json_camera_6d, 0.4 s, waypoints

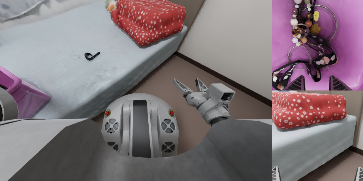R 283 -58 436, 0 -68 74, 100 -1 -1, 119. L -826 10 471, -26 32 91, -47 78 -41, 38. Base. Head 0 62. Camera 482, 0 -46 -89
{"right": {"position": [0.283, -0.058, 0.436], "rotation": [-0.012, -0.737, -0.676, 1.000, -0.009, -0.008], "gripper": 0.119}, "left": {"position": [-0.826, 0.010, 0.471], "rotation": [0.843, 0.536, 0.051, -0.473, 0.782, -0.406], "gripper": 0.038}, "base": [0.000, 0.000, 0.000], "head": [0.000, 1.089]}

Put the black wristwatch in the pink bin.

{"right": {"position": [0.283, -0.058, 0.436], "rotation": [-0.012, -0.736, -0.676, 1.000, -0.008, -0.008], "gripper": 0.119}, "left": {"position": [-0.762, -0.071, 0.359], "rotation": [0.762, 0.643, 0.076, -0.584, 0.732, -0.350], "gripper": 0.039}, "base": [0.000, 0.000, 0.001], "head": [0.000, 1.089]}
